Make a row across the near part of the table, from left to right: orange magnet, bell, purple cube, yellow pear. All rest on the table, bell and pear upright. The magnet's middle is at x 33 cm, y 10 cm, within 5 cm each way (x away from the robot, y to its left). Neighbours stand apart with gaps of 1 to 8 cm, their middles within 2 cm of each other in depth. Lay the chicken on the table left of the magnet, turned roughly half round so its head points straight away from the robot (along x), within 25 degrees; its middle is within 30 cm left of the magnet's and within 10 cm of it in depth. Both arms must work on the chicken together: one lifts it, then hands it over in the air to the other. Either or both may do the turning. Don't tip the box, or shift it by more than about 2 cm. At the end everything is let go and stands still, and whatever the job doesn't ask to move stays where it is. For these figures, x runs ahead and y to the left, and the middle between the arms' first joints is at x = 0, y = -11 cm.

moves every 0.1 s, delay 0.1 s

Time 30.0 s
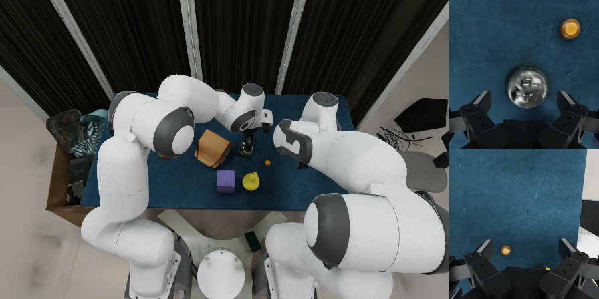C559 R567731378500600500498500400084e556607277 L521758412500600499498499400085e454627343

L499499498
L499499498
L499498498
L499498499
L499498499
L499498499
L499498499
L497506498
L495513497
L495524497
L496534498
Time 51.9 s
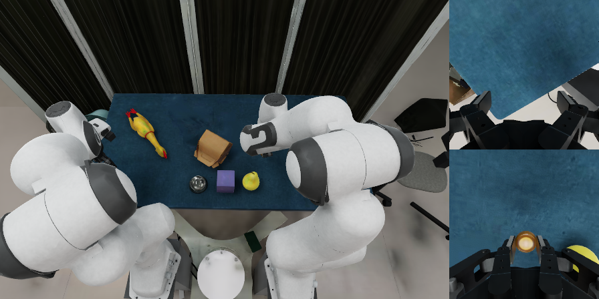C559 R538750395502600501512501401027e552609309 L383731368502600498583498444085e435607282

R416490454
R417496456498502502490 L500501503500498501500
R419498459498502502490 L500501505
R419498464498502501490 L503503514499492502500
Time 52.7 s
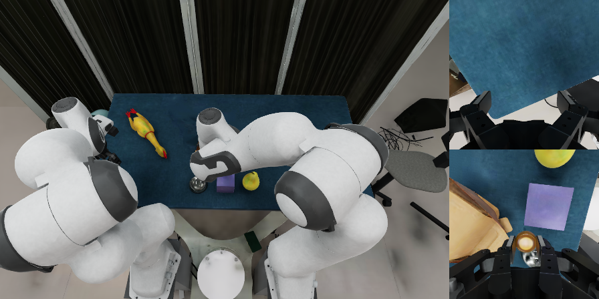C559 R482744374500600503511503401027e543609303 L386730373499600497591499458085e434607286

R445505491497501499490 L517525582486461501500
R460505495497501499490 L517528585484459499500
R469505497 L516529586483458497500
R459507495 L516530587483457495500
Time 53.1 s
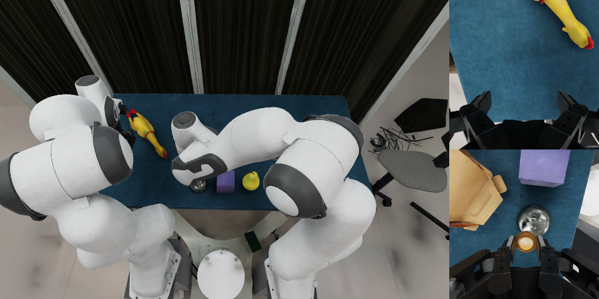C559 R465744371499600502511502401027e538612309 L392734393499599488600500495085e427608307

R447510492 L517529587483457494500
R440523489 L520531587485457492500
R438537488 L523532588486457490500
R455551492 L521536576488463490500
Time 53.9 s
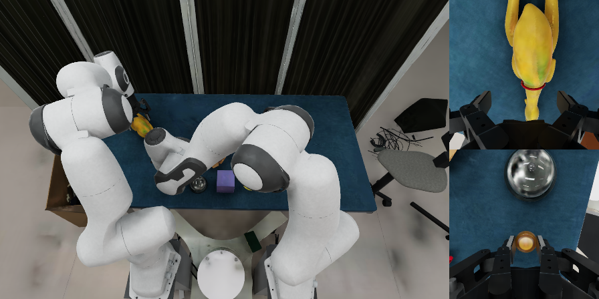C559 R444763367501600500511500401027e523624326 L401751430520594473579501561085e414628347

R493516504 L506510511498496494500
R492506503 L507502509499497495500
R493501502 L507499508499498495500
R494499502 L508499507499498495500
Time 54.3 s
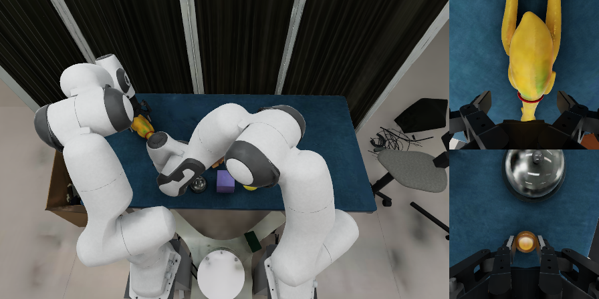C559 R444769368502600499510499401027e520628330 L400755432521594472578501563085e413632351

R495498502 L508499507499498495500
R496498502 L506501506499499496500
R497499501 L503502505
R498499500 L501503503
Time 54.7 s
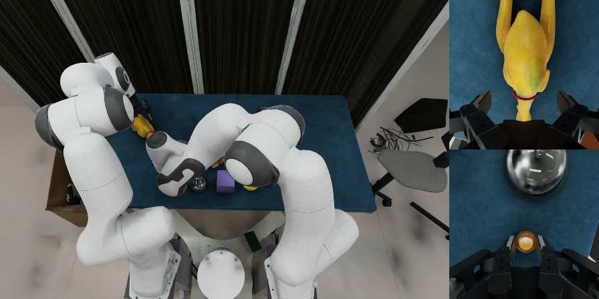C559 R443769368501600499510499401027e520629330 L402754433524593472577499564085e413633351

L500502501
hold
hold
L500498499
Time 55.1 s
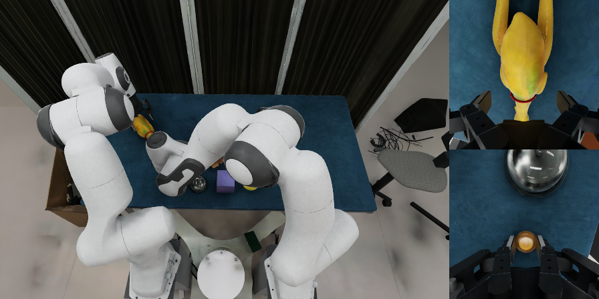C559 R442769368500600500510500401027e520629330 L402755434525592471576499565085e412634352

L500498499
L500498499
L500499498
L500499498
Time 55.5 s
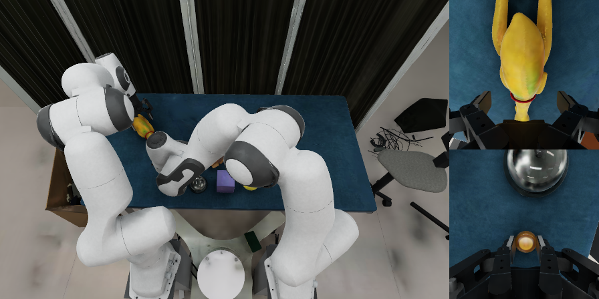C559 R442769368500600500510500401027e520629330 L402755434525592471577499564085e412634352

L500499498
L500499498
R501500500500500500533 L500504498
R501500500500500500533 L501509498
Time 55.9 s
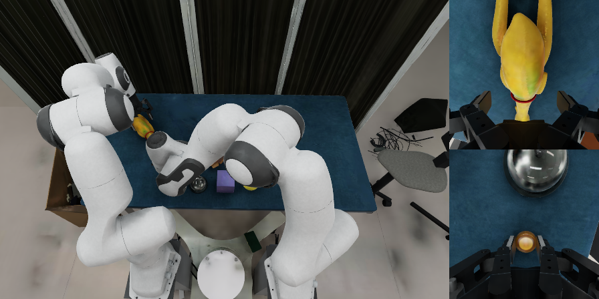C559 R442769368500600500510500401027e520629330 L402755434525592471577499564085e412634353

R501492500500500500533 L501520498
R501483500500500500526 L501530499
R509468507500501500517 L501538501
R518454514500502500508 L500541503
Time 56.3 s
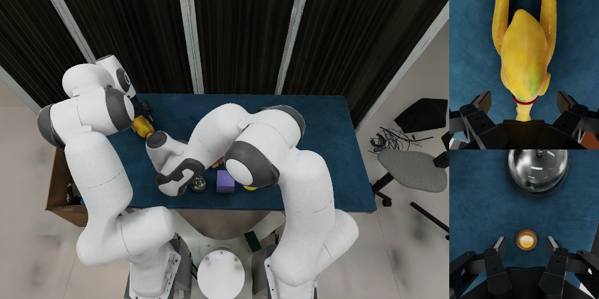C559 R442768369500600500510500401057e521628329 L402758433526592470577499564085e412635353

R535441524499504499500 L500535504
R549433531498505499500 L500528505
R560431534497505499500 L499518506503500501500
R564432535497505499500 L499511507503500501500
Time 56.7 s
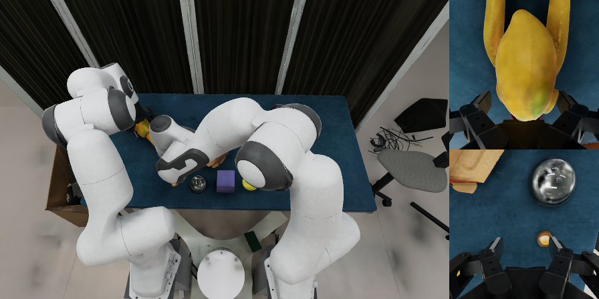C559 R448754379499600502504502400060e527622325 L403766432526591469577499564085e411639356

R561440529497504499500 L498505508503500501460
R554447522497503499500 L498503508503500501460
R540462511497502499500 L498503507503500501460
R529474502496500500500 L499503507503500501460
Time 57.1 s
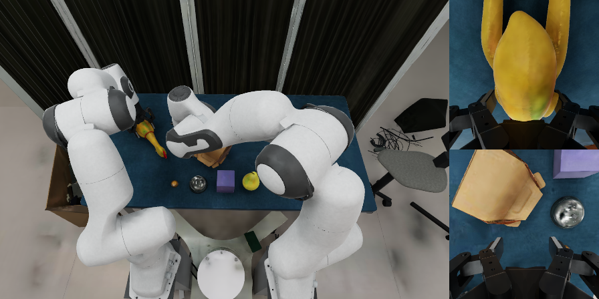C559 R463738392500600503498503400060e536615318 L403767432526592469577499563073e411640357

R517486494496499500500 L499504506503500501460
R511494489496498500500 L500504506503500501460
R508498488496498500500 L500504506503500501460
R507498488496498500500 L500504505502499501460
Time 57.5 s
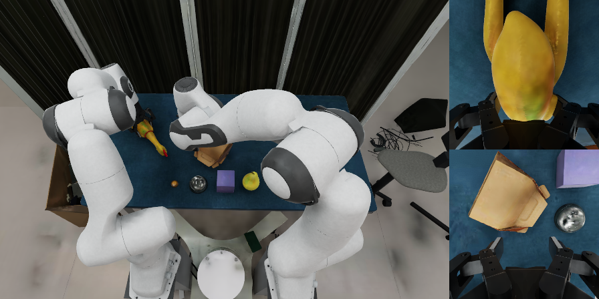C559 R469732395500600503496503400060e539613315 L402767433526592470578499563056e411640357

R506498488496498500500 L500504503502499501460
R506497489496498500500 L500504501
R506497491497498500500 L500503500
R505497494 L500502499
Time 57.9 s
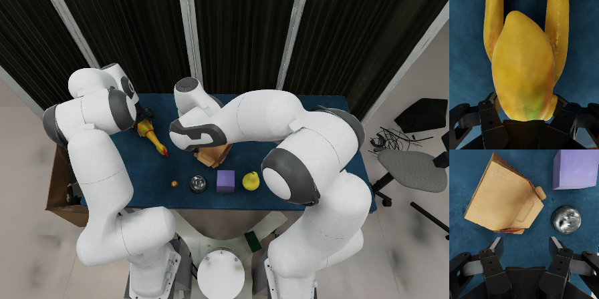C559 R470732393500600501496501400060e539613314 L402767434525593472577498563056e411640357

R503498496
R501499498
hold
R498501500
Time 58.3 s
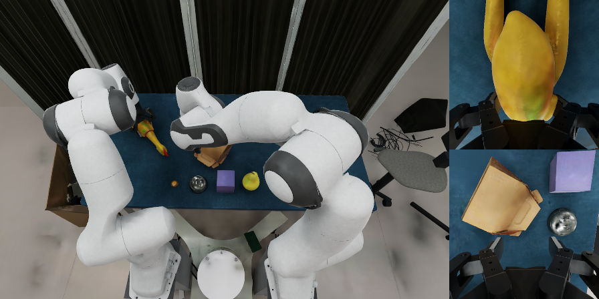C559 R471731392500600500497500400060e540612313 L402768434525593472577498563056e411640357

R498501500
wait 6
L501491499
L501481499
R499497507500500501507 L510463495499493500490
R499494512500500502507 L520445491499486500490
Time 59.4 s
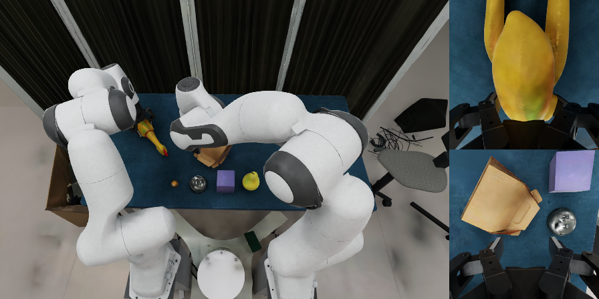C559 R471731392500600500498500400060e540612313 L402767434525593472577498564056e412639357

R498483527500500504505 L538433481499473500490
R497474541500500506500 L553427471498464499490
R492465556500499508500 L563430463498457500490
R488461566499499510500 L565437459499455501490
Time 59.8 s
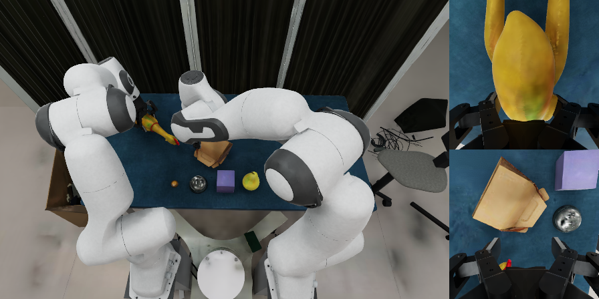C559 R471726398496600501497501400067e541612314 L413752432533592480556498583056e416629347

R478471561499499509500 L560446459500457501490
R468484553499499507500 L555453461500460501490
R455503536498498505500 L540464468500470501490
R446517522498498503500 L528473475500478501490
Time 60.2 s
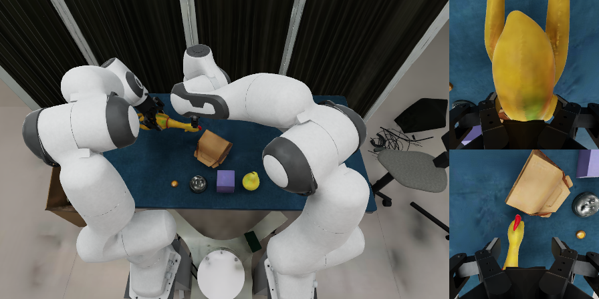C559 R467716414488599502496502400067e540615321 L430738424538592495517499599056e425615330

R450521513 L515482484500488501490
R458519508 L508489491501494501490
R473511509 L504493497
R486504511 L504495500
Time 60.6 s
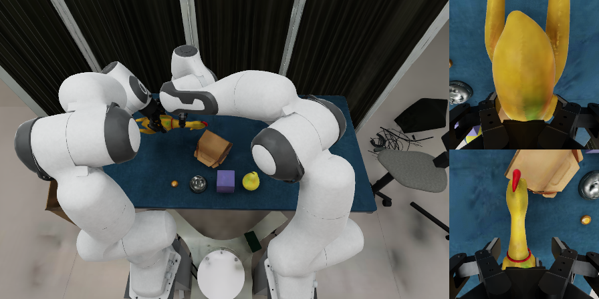C559 R454722416484599498499498400067e536621329 L434734419538593500502499600056e428611321

R495500511502501497500 L505494501
R499499510502501497500 L505494501
R500500508502501497500 L505494501
R499501506502501498500 L503495501
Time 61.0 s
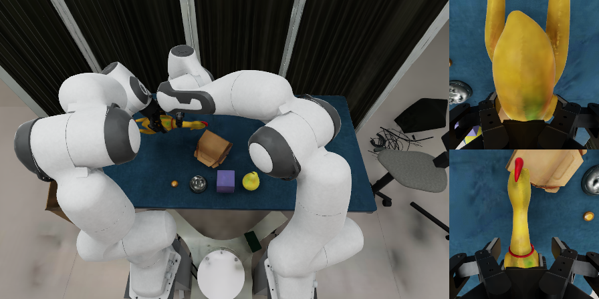C559 R452722417484599499498498400067e534622331 L435734419537593501502498600056e428611320

R499502504 L501497500
R499502502
hold
hold
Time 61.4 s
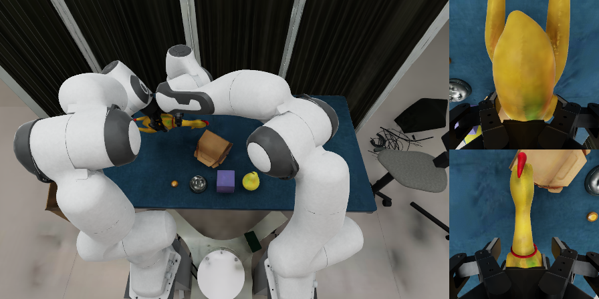C559 R451722419486599500498500400067e534623331 L436733419537593501502498600056e428610319

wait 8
R500505499
R500512500500499500500
R499526500500497500500
R498538501500496500500
